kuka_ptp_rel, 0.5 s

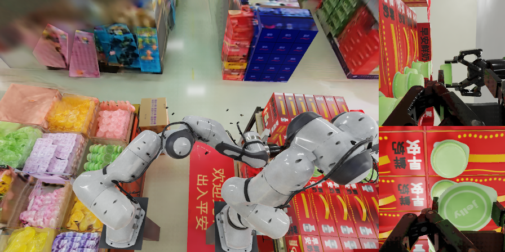R joints -37 18 -24 -120 9 136 21, 279 -779 319, -1 -1 -100, 100 -1 -1, 67. L joints -35 78 -53 -64 -133 154 -80, 329 -593 335, 14 -99 0, -1 0 100, 59. Camera -142 -35 1321, 51 1 -86, 4 -100 1

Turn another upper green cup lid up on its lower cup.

R: PTP_REL {A1 -4.42, A2 7.75, A3 1.44, A4 3.49, A5 4.31, A6 3.54, A7 -5.71}
R: GRIP(49.9)
L: PTP_REL {A1 -0.24, A2 -0.32, A3 0.66, A4 -0.14, A5 -0.30, A6 -0.39, A7 -0.36}
L: GRIP(58.5)
